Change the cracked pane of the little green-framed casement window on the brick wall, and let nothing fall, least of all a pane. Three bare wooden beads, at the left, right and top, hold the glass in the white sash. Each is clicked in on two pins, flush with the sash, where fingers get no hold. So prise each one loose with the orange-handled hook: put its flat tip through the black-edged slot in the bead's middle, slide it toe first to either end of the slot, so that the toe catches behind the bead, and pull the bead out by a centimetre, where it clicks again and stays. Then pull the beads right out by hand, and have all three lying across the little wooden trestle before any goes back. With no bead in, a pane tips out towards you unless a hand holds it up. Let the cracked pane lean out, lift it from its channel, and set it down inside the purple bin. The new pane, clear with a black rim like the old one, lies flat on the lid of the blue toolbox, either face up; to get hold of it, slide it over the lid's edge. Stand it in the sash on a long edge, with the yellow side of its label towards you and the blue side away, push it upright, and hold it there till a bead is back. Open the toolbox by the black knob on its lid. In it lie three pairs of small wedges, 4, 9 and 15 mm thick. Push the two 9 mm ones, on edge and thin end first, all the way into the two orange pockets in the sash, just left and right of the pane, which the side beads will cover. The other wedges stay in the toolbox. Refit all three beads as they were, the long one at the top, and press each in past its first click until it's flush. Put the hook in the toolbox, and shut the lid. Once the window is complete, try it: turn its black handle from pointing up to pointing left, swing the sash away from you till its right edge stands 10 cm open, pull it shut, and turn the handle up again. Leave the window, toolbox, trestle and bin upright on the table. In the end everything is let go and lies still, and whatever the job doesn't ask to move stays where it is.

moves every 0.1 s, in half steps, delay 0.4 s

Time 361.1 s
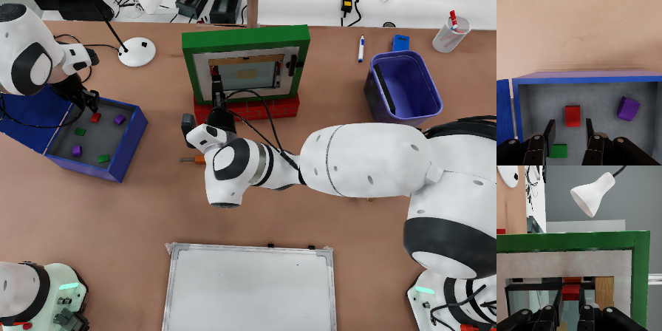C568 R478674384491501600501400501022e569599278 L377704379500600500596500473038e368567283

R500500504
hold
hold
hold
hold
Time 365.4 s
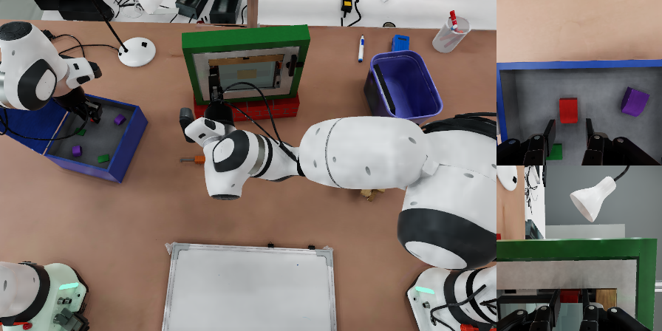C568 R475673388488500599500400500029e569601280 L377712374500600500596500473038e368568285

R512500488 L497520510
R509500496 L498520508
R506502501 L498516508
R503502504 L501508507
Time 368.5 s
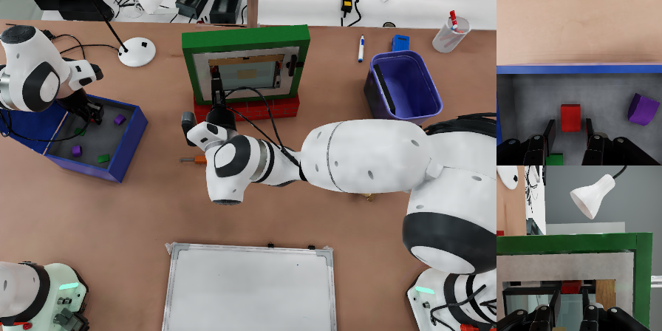C568 R477674385489501599501400501029e569599279 L376715375500600499597499475038e368570288

hold
hold
hold
hold
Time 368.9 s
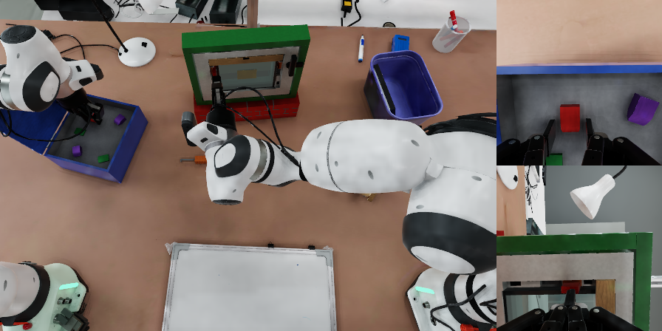C568 R477674385489501599501400501000e569599279 L377715375500600499597499474038e368570288

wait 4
R500498504
R499498511
R498500513
R497500519
R496502522
R494504521
R491506522
R490508524
R488510523
R488512525
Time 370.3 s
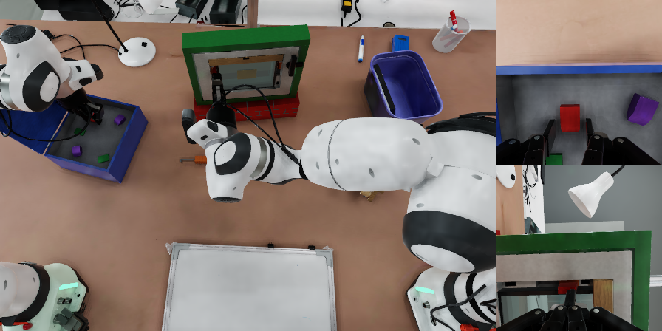C568 R477672387490500599502400501000e570599280 L377715375500600499597499474038e368570288

R487512527
R488512525
R488510521
R488510516
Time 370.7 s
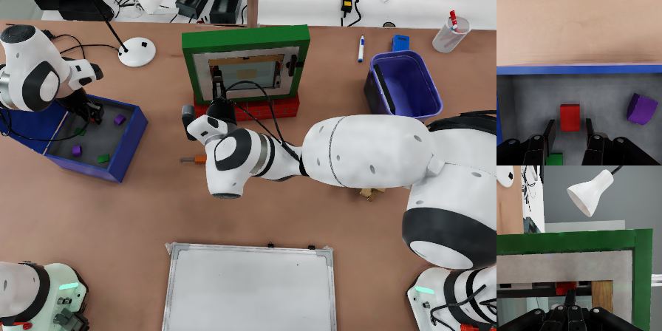C568 R477672389490501600502400501000e570600281 L377715375500600499597499474038e368569288

R488510512
R488510510
R488510510
R488510510
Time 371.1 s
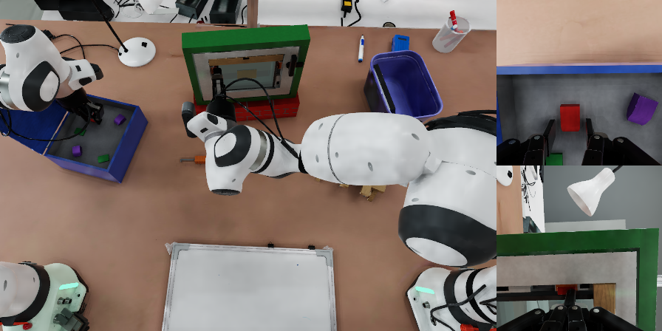C568 R477672391490501600502400501000e570601282 L377715375500600499597499474038e368569288

R488508510
R490506511
R492504512
R492504512
R495504511
R495504511
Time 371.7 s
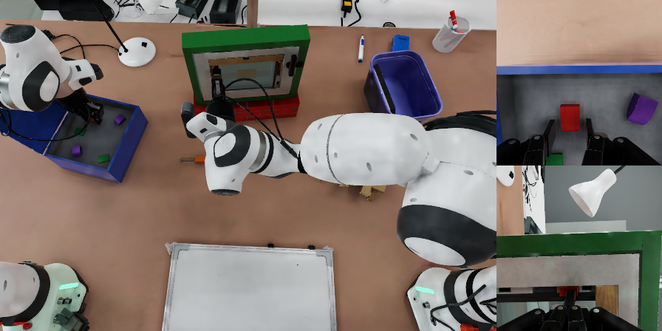C568 R477673391490501599501400501000e569601282 L377715375500600499597499474038e368569288

R495504511
R500502482502498496538 L500500500502500501462
R503500453502498496538 L500500500502500501462
R505500445503498499537 L500500500502500501464
R517496421503500499525 L499500502502500501479
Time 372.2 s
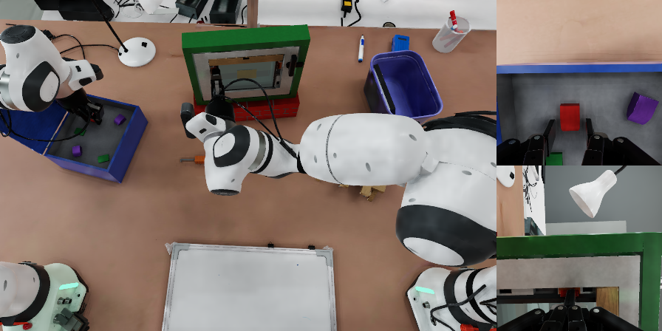C568 R476673391490501599501400501000e569602281 L377715374500600499597499474038e368569288

R529488405503502499512 L501500503502500501479
R536484404 L500500504502500501479
R552482401 L500480504
R565482401500506504500 L501458503
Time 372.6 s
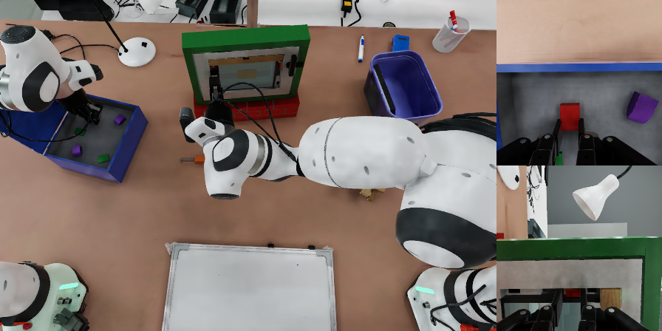C568 R475675387489501599499400501037e569601280 L376715374500600499597499474021e368569288

R572484404502508505500 L499444502
R578484402503508504500 L502430496497498501490
R581486400503508504500 L504422493
R579486403501508503500 L504426493496496500490
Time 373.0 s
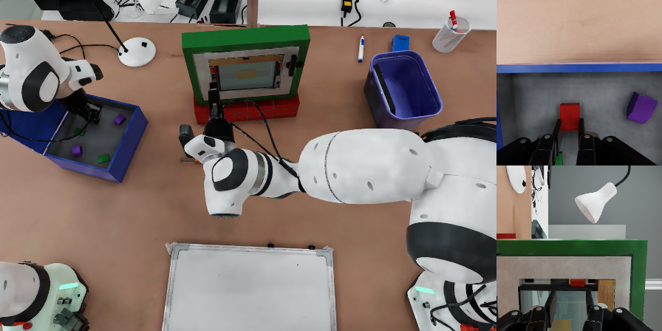C568 R477675375489501599498400501038e569597275 L377713375501600500597499474021e368569286

R580484401501506503500 L517434488493486496490
R580482401503506504500 L530446484487476494490
R580480406503506504500 L542456483487470491490
R581482404503508504500 L551470483485468490490
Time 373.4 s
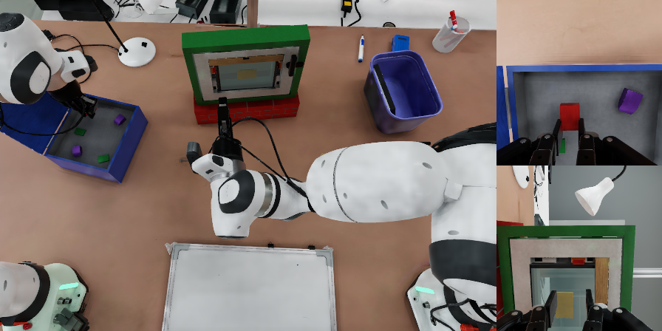C568 R484676363492501600499400501038e572591270 L377703375501600500597499474021e367566280

R581482404503508504500 L553480484483466489490
R579482408503506504500 L552486486483466489490
R562480433503504504500 L558488482481460488490
R550480458 L563486480480456486490
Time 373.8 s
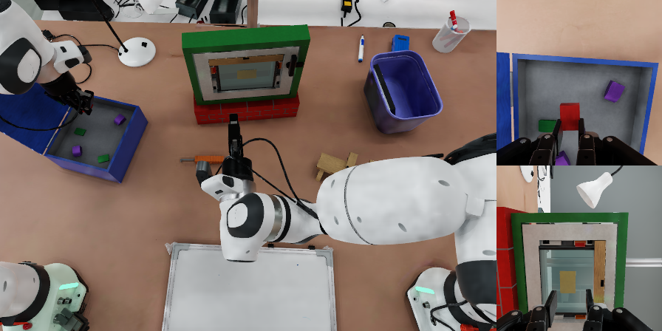C568 R491676351495502600498400501038e574586266 L381696371505600496599495485021e367564275

R539478479504502504500 L570486477479452485490
R535480488504504504500 L572484476477450484490
R531482491504504504500 L575482475476450486490
R529484490 L575480475473450487490
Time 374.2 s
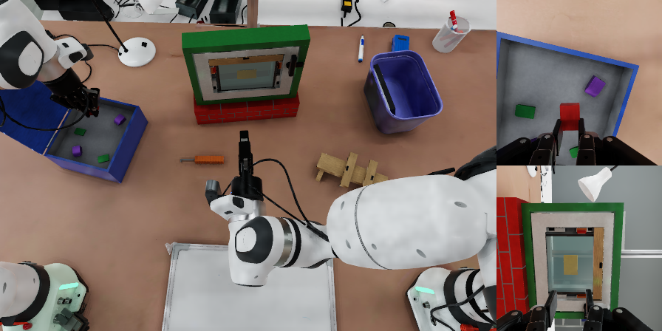C568 R497676341496502600498400502038e576583262 L388695367513599490599488504021e367564274

R525486490 L577478476473452487490
R517488488 L578476478471452486490
R509490491 L578476478471452486490
R501494494 L578476478470452488490
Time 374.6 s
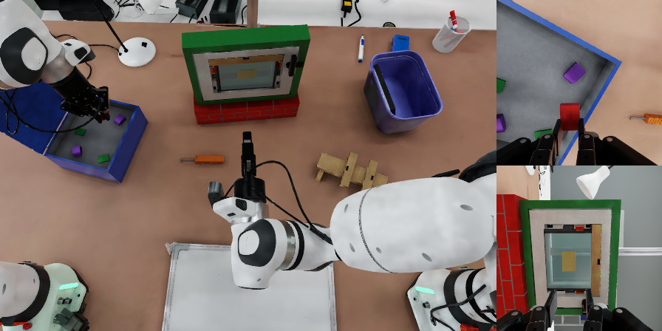C568 R499675341497501600499400501038e577582261 L398693362524596484594482529021e368564274

L578476478468452488490
R497502501 L580474479468454488490
R496504503 L580474479466454488490
R496506503 L579474481466454488490
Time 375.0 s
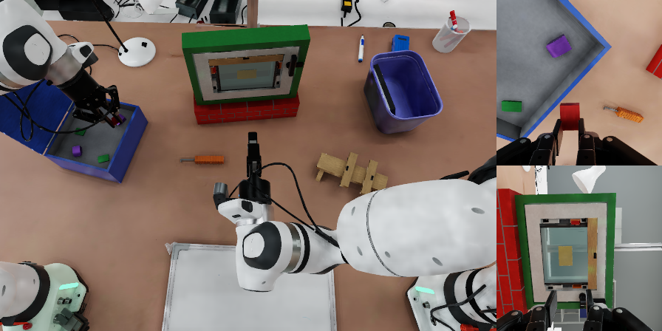C568 R501673339498500600500400500038e578581261 L409691358535591479583480552021e369564273

R496506503 L556480490475468492490
R496506503 L553482493477470493490
R496504503 L551484492477472493490
R496504503 L551484492477472493490
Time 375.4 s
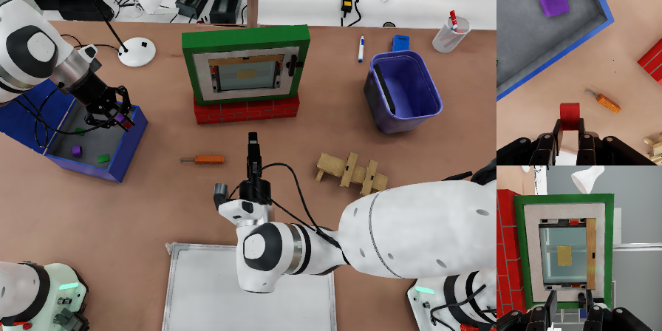C568 R501673339498500600500400500038e579581260 L420688354547585475567485572021e369564273

R496504503 L539490493480480495490
R496504503 L534492495482482496490
R496504503 L531494495484484496490
R496504503 L531496495484484496490
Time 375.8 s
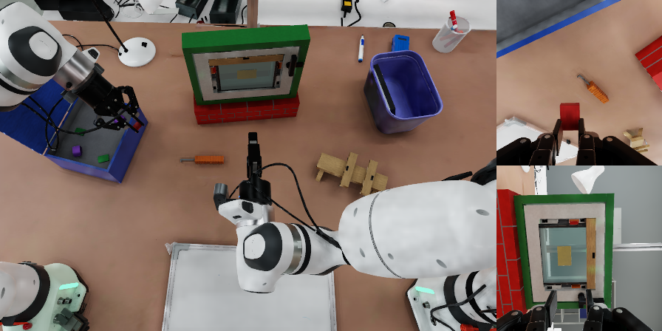C568 R501673339498500600500400500038e579581260 L426686352553580474556490582021e370564273

R496502503 L531496495484486496490
L531498495484486496490
L529498496484486496490
L529498496486486497490
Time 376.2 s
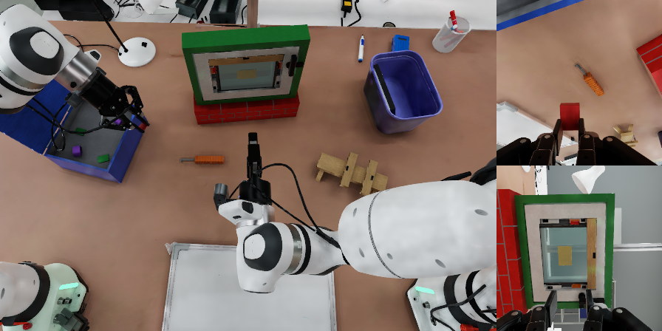C568 R501674339498500600500400500038e578581260 L430684351557578473550493586021e370564273

L523500498487490498490
L518502500489494499490
L514502503491496500490
L512502504494496499490
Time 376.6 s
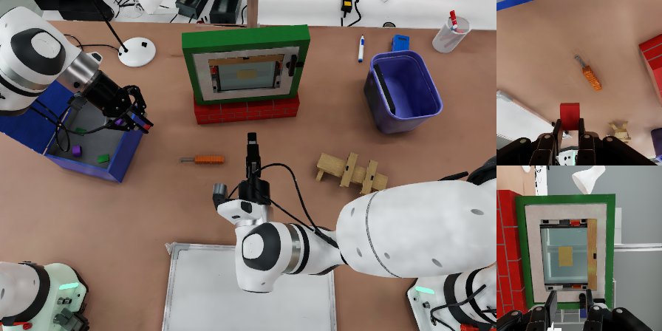C568 R501674339498500600500400500038e578581260 L433683350560575473545497589021e370564273

L512502504494496499490
L512502504494496499490
L512504504494498499490
L509504504
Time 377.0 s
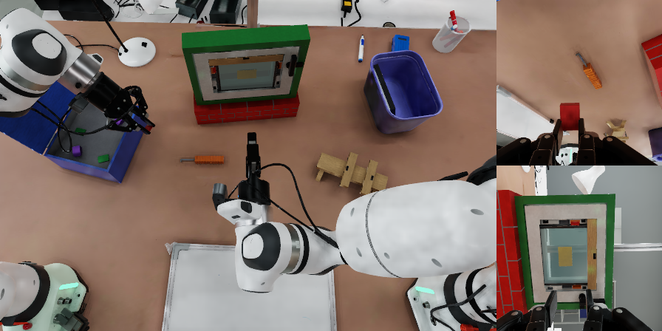C568 R501674339498500600500400500038e578581260 L433683350560575472543498590021e370564273

L507506508
L504506509
L503504508
L502502505
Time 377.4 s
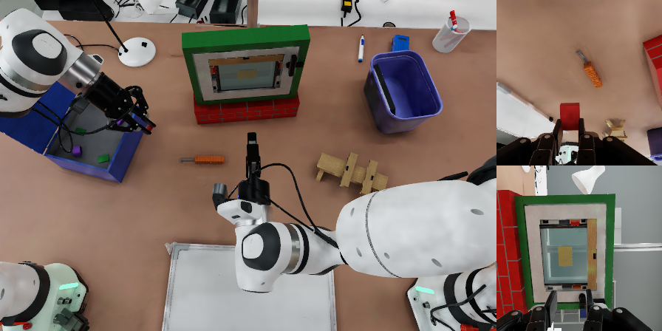C568 R501674339498500600500400500038e578581260 L434683349561574472542500591021e370564273

hold
hold
hold
hold
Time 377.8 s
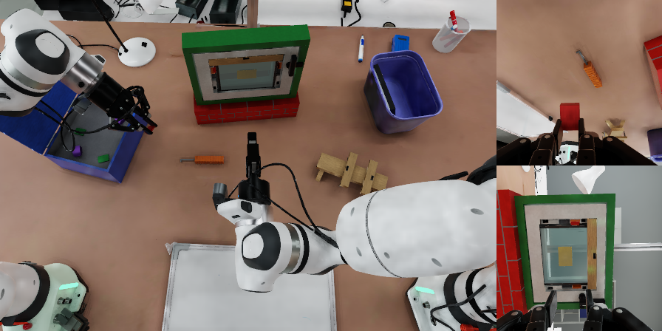C568 R501674339498500600500400500038e578581261 L435684350561574471542501591021e371564275

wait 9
L520492492490488497490
L540486486480476495490
L558484482470468492490
L566484479464464491490
L569488478462464490490
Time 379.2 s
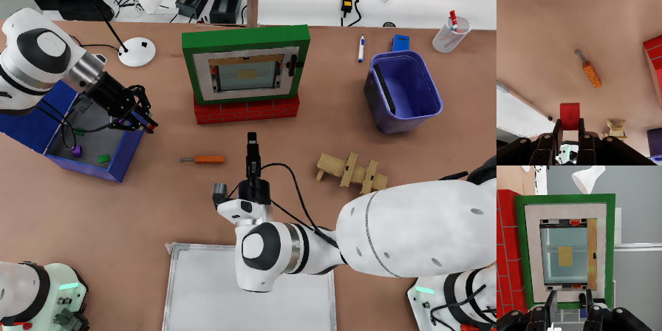C568 R501674339498500600500400500038e578581261 L436683350562573471541501591021e371564275

L568490480462464490490
L566494484461464489490
L565496486458464490490
L563498489458466490490
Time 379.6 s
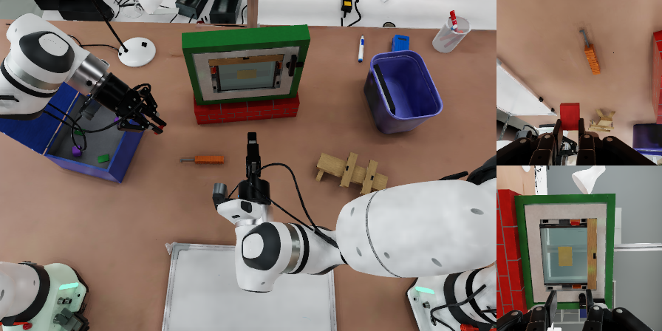C568 R501674339498500600500400500038e578581261 L445680348571565471526514596021e371564275

L564500492456466489490
L563502494456468489490
L563504495456468489490
L562506497454470488490
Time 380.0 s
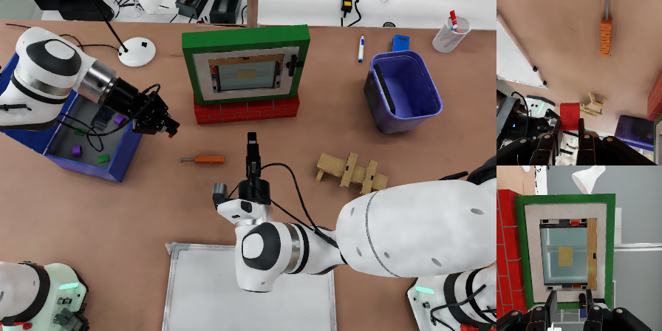C568 R501674339498500600500400500038e578581261 L455676346580554474510532594021e373565276

L561506499454470488490
L558506500454472488490
L557508502453472488490
L556508503453472488490
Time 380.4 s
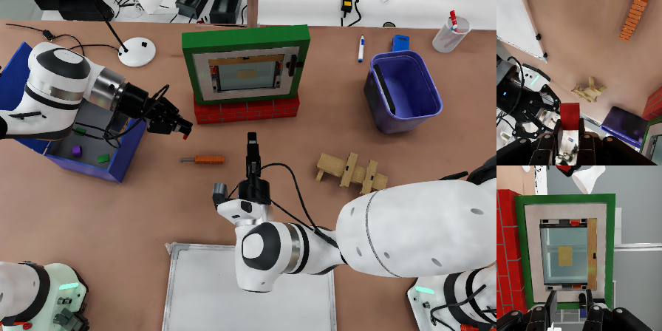C568 R501674339498500600500400500038e578581261 L464674345587543477497551586021e374565278

L554510504453472488490
L553510506453474488490
L550510507451474487490
L547512508452474485490
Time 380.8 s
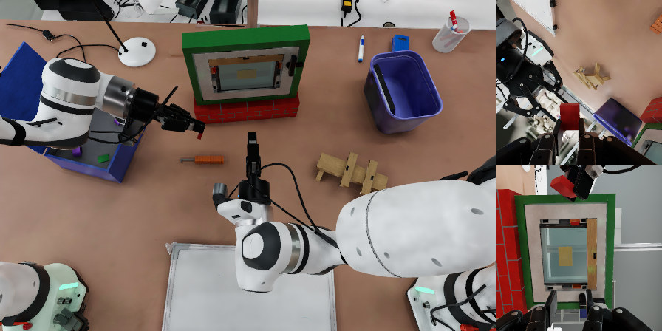C568 R501674339498500600500400500038e578581261 L472673345593532482490569571021e376567280

L546514512452476485490
L545516513453476483490
L542516514451478482490
L544516515451478482490
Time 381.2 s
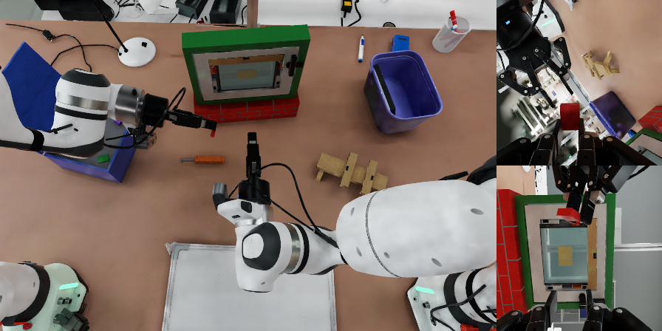C568 R501674339498500600500400500038e578581261 L480672347597521489487584552021e378569284

L543518517451478482490
L551518519451478482490
L555516519453480483490
L548516515466486488490
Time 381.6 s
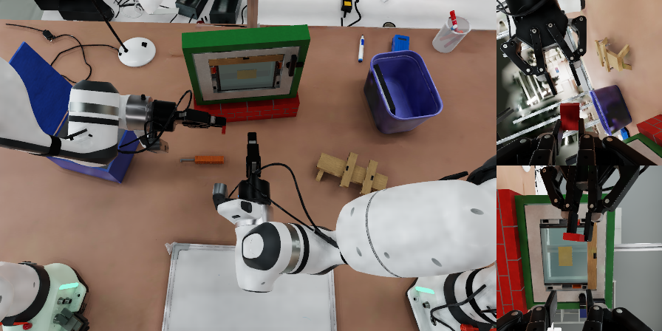C568 R501674339498500600500400500038e578581261 L485672349599510498491595529021e381571287

L547516514477492493490
L543514512487496496490
L538514512490496497490
L538516510492498498490
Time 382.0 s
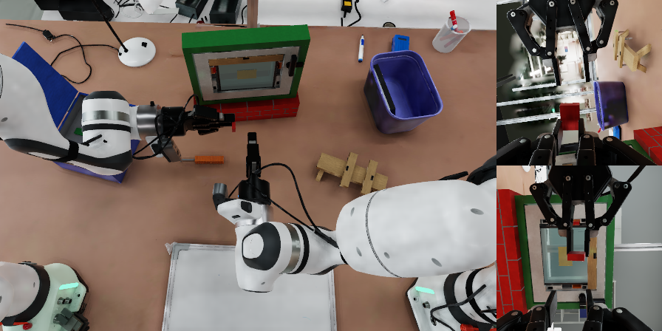C568 R501674339498500600500400500038e578581261 L492672351600502507497600508021e383573291

L534518508493498501490
L534518508495498502490
L531520509494498504490
L532520507494498504490
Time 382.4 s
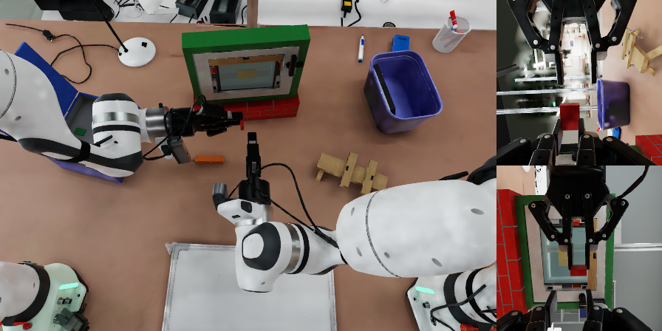C568 R501674339498500600500400500038e578581261 L496672352600500509500600503021e385575293

L528520507494498504490
L521520506494498504490
L517522506496498504490
L513522506
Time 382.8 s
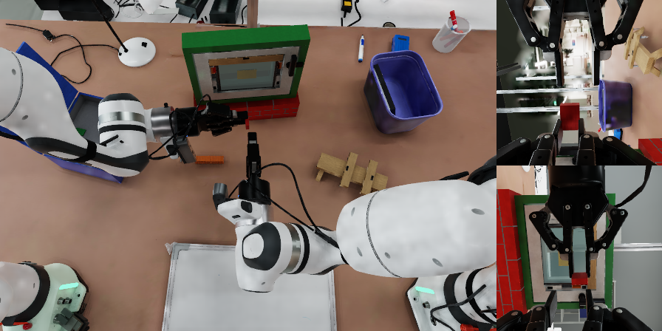C568 R501674339498500600500400500038e578581260 L499671352600499509501600502021e386576293

L513520506
L512520504
L512518504
L508512502
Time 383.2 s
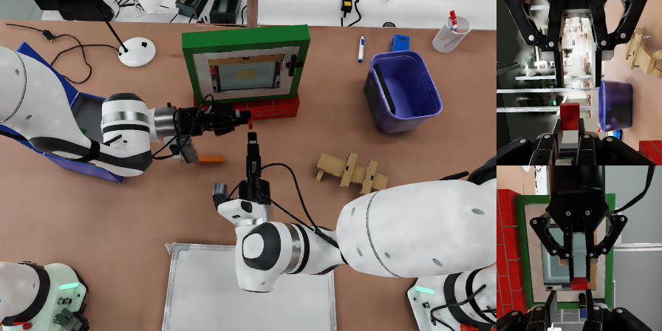C568 R501674339498500600500400500038e578581260 L500671352600499509501600502021e386576294

L505506503
hold
hold
L498496499
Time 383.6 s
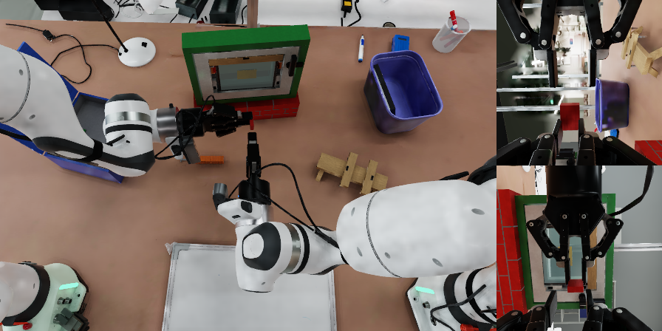C568 R501674339498500600500400500038e578581260 L502674353599501510499600501021e387577295

L496498498
L496498498
L496498498
L496498498
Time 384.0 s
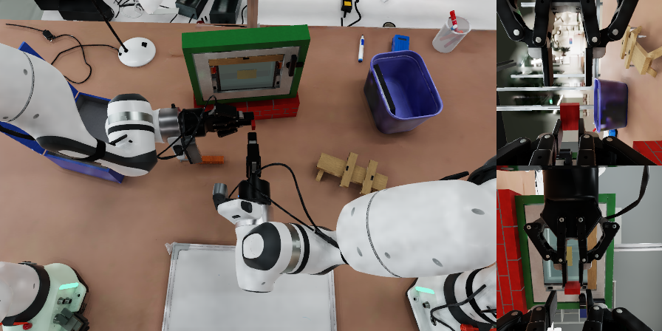C568 R501674339498500600500400500038e578581261 L502674353599501510499600500021e387577295

L496498498
L496498498
L496498498
L496498498
L496498498
L496498498
L496498498
L496498498
L496498498
L496498498
R499500515 L496498498
R500500527 L496498498
R498500535 L496498498
R497500537 L498496499
R496500536 L498496499
R493500532 L498496499
R490498529
R488498528
R488500530
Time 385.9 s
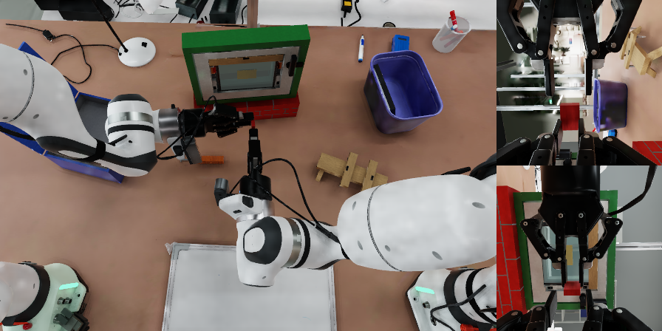C568 R502674343498500600500400500038e579581262 L502674353599501510499600500021e387577295

R488500528
R489502521
R489502517
R488502512
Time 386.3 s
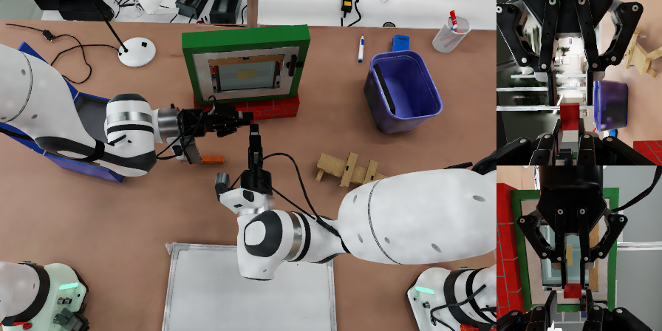C568 R502674346498500600500400500038e579581263 L502674353599501510499600500021e387577295

R488502512
R488502512
R488504510
R492506507
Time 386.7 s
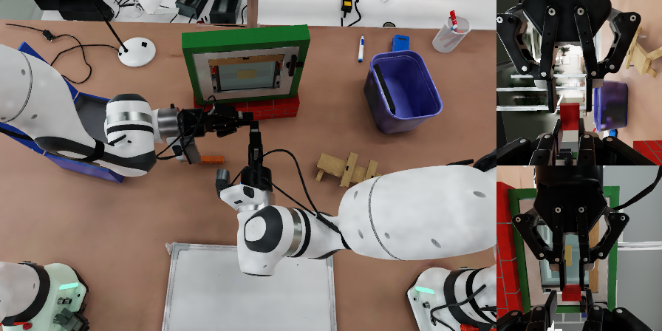C568 R502674347498501600500400501038e579581263 L502674353599501510499600500021e387577295

R494508504
R495508502
R497506501
hold
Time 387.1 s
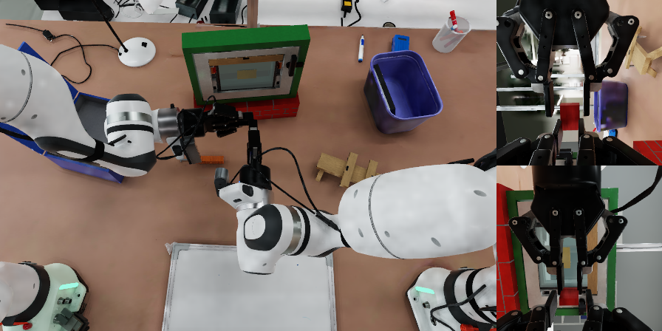C568 R501673348498500600500400500038e579581263 L502674353599501510499600500021e387577295

hold
R503496499
R503494499
R504494497
